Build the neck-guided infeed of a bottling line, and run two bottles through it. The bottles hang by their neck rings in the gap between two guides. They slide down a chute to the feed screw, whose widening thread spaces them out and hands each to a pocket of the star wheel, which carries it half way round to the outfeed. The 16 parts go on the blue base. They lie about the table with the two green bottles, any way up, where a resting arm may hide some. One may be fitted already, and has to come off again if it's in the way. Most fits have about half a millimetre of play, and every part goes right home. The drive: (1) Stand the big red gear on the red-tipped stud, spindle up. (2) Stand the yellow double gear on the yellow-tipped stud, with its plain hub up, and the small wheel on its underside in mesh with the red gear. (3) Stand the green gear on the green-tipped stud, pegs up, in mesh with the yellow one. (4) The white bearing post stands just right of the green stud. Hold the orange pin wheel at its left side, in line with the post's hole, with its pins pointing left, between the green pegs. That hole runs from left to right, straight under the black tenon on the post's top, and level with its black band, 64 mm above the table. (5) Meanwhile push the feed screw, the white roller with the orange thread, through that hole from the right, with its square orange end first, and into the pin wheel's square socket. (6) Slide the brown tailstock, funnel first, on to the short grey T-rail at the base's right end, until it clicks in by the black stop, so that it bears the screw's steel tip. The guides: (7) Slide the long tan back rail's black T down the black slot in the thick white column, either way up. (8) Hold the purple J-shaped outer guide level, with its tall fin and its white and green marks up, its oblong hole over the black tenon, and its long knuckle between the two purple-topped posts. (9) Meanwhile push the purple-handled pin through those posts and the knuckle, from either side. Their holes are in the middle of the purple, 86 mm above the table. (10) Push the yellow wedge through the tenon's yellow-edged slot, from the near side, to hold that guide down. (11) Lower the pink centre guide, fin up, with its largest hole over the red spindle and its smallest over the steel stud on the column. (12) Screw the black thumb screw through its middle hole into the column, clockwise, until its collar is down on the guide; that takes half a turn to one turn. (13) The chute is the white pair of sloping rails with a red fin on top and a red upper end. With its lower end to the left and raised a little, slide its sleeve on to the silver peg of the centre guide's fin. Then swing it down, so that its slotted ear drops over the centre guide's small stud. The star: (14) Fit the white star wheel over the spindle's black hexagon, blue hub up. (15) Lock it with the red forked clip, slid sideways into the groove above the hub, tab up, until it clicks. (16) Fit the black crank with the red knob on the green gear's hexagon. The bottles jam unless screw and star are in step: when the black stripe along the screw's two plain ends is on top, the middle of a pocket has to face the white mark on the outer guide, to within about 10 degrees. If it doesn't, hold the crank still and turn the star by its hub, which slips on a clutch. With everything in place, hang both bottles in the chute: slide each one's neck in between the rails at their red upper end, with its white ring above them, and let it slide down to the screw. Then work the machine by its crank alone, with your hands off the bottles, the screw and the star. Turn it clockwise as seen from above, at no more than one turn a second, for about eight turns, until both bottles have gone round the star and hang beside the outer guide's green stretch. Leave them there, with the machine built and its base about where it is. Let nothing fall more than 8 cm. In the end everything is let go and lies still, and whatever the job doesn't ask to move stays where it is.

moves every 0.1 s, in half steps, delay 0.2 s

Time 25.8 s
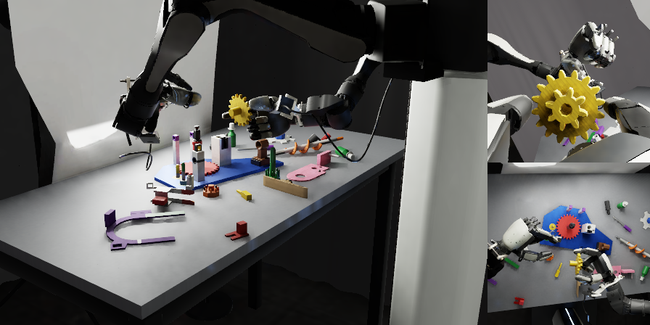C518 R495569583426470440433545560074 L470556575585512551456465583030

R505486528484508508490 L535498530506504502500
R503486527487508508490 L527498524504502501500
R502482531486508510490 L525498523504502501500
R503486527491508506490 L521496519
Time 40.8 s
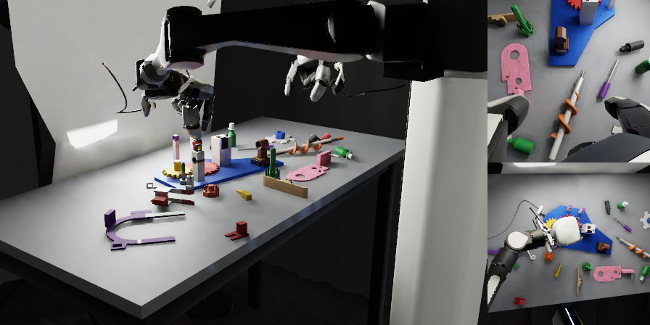C518 R538572653457582462435501576079 L473583592533594506534482592024

L570498501489480470505
L568500501488480469505
L569500500486480468505
L570500501486482471505
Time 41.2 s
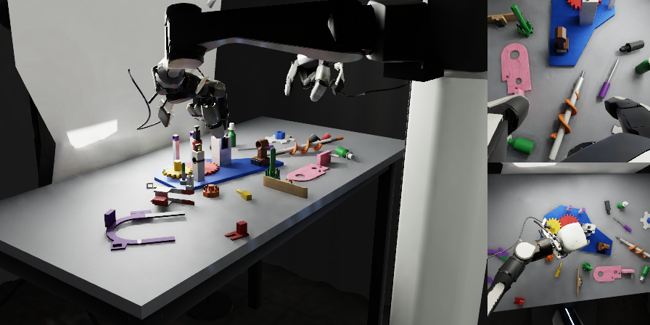C518 R538572653457582462435501576079 L487583592552585505517484597025

L575498502485484470500
L553498501489492480500
L553500501493498485500
L565498502491498481500
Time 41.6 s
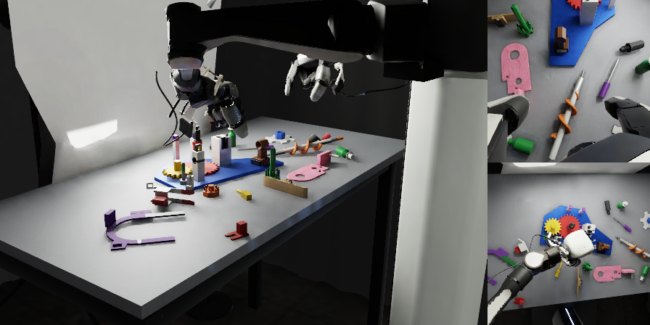C518 R538572653457582462435501576079 L500582592567574504503491600026

L559498500493500483500
L558498502498506489500
L550498501500508493500
L536500501501508496500
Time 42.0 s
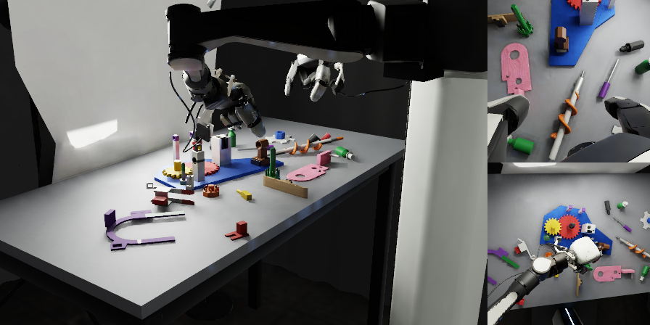C518 R538572653457582462435501576079 L510582592575566502501496600026

L525512503497506498500
L513522502494502498500
L508520503
L502518501
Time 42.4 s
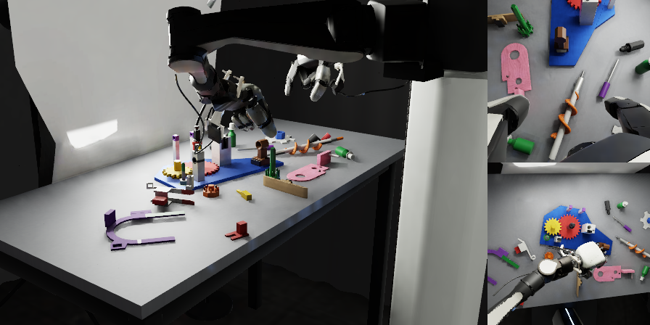C518 R538572653457582462435501576079 L516583593576564498506497600026

L502516501497500500500
L500514500
L502512501
L502512501
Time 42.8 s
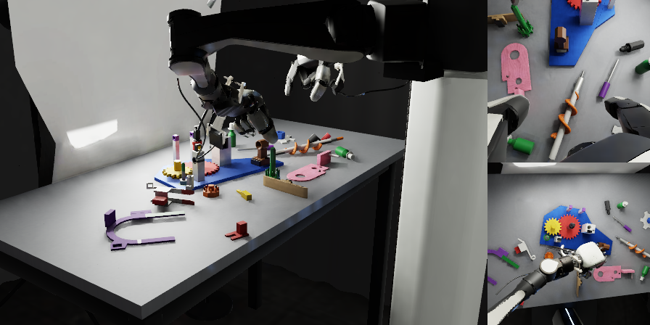C518 R538572653457582462435501576079 L517587593576565496506499600026

L502510501
L502510501
L500508500
L500506500
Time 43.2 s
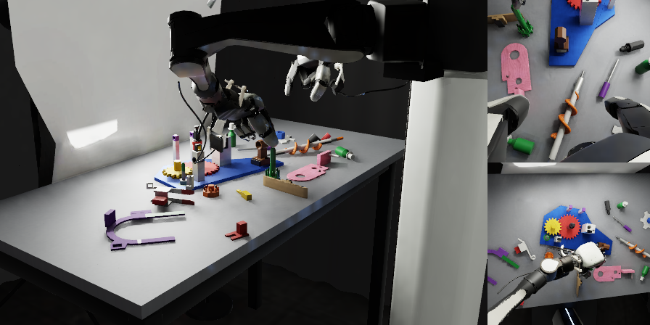C518 R538572653457582462435501576079 L517589593576565496506499600026

hold
hold
hold
hold
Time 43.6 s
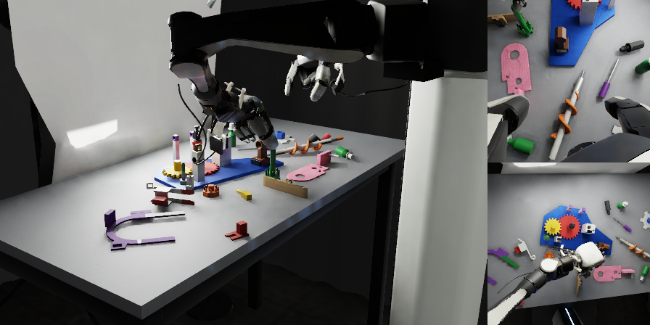C518 R538572653457582462435501576079 L517590593576565496506500600026

L502512501
L501522498498502499500
L501522498
L503528500
L505532496
L506532495493498495500
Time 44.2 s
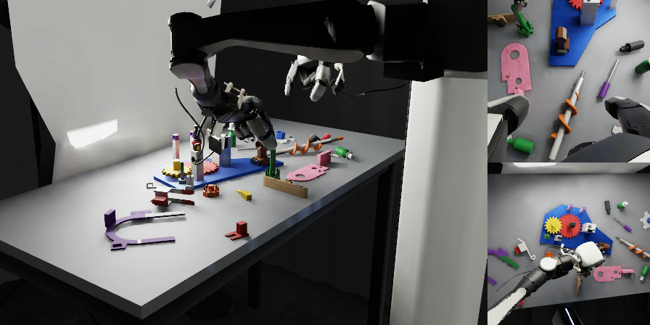C518 R538572653457582462435501576079 L516591593575566496508496600026

L500500500500500500500
L500500500500500500500
L504502501
hold
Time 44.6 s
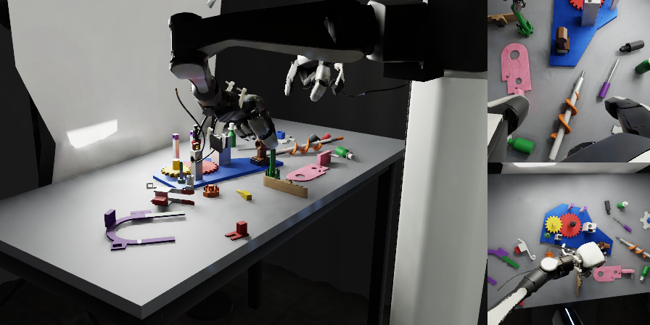C518 R538572653457582462435501576079 L517590594575566496509495599026

hold
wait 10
L497494500504510512500
L496488502507522522500
L494488505509528529500
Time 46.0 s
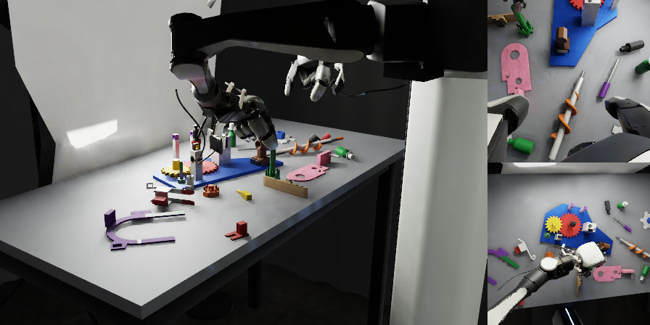C518 R538572653457582462435501576080 L517590593574567496510495599026

L494492505510528531500
L495494504510528531500
L499492502509528529500
L499492502509528529500
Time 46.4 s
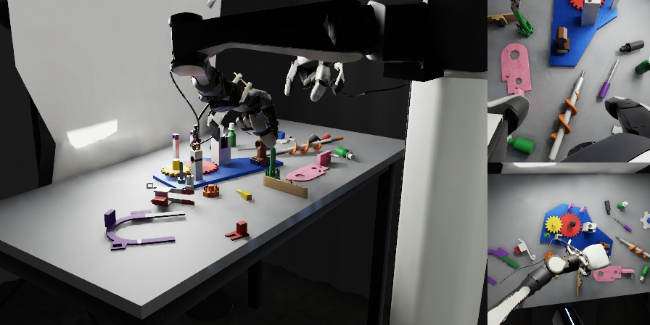C518 R538572653457582462435501576080 L517589593560579487528494596027

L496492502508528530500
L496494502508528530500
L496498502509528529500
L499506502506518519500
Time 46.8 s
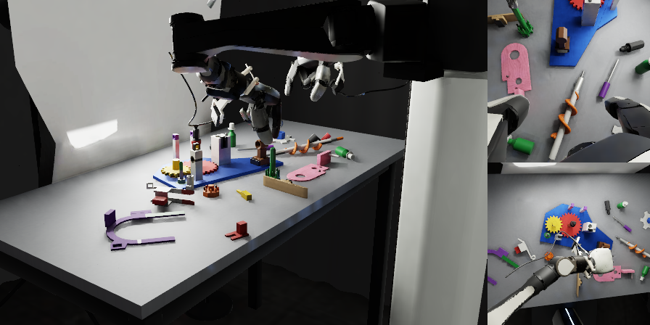C518 R538572653457582462435501576080 L516587594538591482548497588027

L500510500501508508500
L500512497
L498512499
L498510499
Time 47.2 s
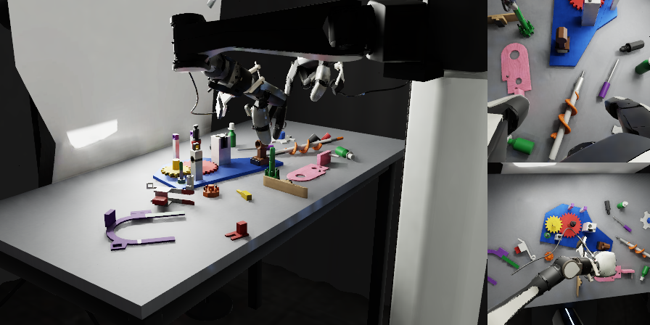C518 R538572653457582462435501576080 L516588594529594481556499583027

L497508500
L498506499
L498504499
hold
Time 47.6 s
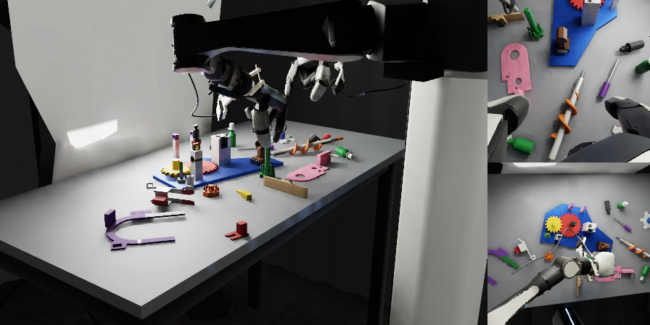C518 R538572653457582462435501576080 L516590593529594481556500583027

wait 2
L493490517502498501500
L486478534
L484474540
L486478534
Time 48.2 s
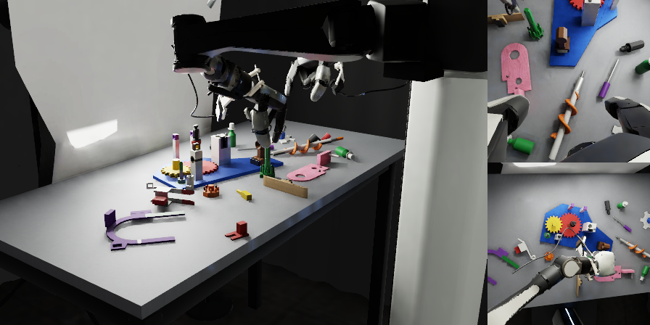C518 R538572653457582462435501576080 L515589595529594481555500583027

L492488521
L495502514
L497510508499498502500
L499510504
